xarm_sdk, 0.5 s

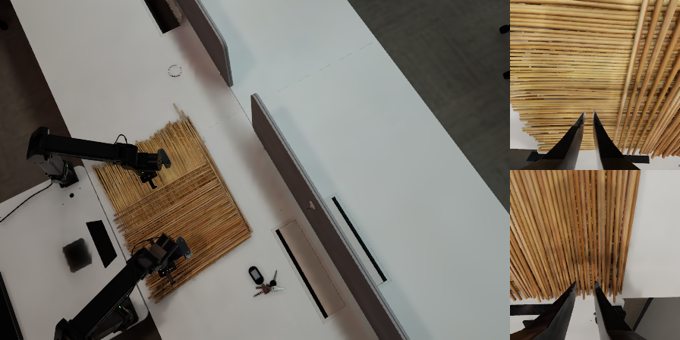R 236 -205 98, -1 -2 -100, 3 -100 2, 25. L 307 135 57, -2 1 -100, 2 -100 -1, 13. Camera 542 -332 1303, 11 22 -97, 87 -49 -1
right.set_servo_cartesian([235.9, -204.9, 98.3, 179.0, 0.8, 1.6])
right.set_gripper_position(244)
left.set_servo_cartesian([307.3, 134.8, 57.3, -179.2, 1.2, 1.4])
left.set_gripper_position(130)

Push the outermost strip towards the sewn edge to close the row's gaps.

right.set_servo_cartesian([238.7, -257.6, 101.2, 179.0, 1.0, 2.6])
right.set_gripper_position(252)
left.set_servo_cartesian([311.0, 108.5, 45.5, -179.5, 1.0, 2.1])
left.set_gripper_position(119)
